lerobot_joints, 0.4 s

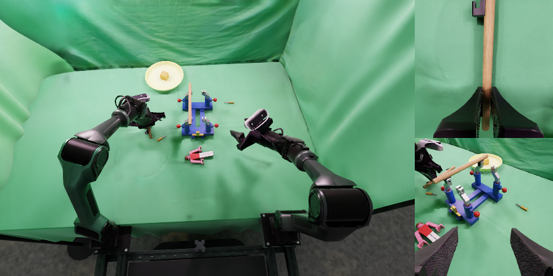R joints -3 79 -30 -80 -37 53, 325 -180 151, 65 57 -51, 66 -75 0, 69. L joints -18 116 -79 8 48 -41, 413 191 26, 15 4 -99, 25 -97 0, 11. Camera -89 -36 883, 45 -2 -89, -3 -100 1
{"right_j1.pos": -3.5, "right_j2.pos": 78.6, "right_j3.pos": -30.2, "right_j4.pos": -80.4, "right_j5.pos": -37.2, "right_j6.pos": 53.4, "right_grip.pos": 69, "left_j1.pos": -17.9, "left_j2.pos": 116.3, "left_j3.pos": -79.4, "left_j4.pos": 8.5, "left_j5.pos": 48.0, "left_j6.pos": -40.6, "left_grip.pos": 11}

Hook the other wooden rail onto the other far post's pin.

{"right_j1.pos": -3.5, "right_j2.pos": 78.6, "right_j3.pos": -30.2, "right_j4.pos": -80.4, "right_j5.pos": -37.2, "right_j6.pos": 53.4, "right_grip.pos": 69, "left_j1.pos": -17.9, "left_j2.pos": 115.5, "left_j3.pos": -80.1, "left_j4.pos": 8.1, "left_j5.pos": 48.5, "left_j6.pos": -40.7, "left_grip.pos": 0}
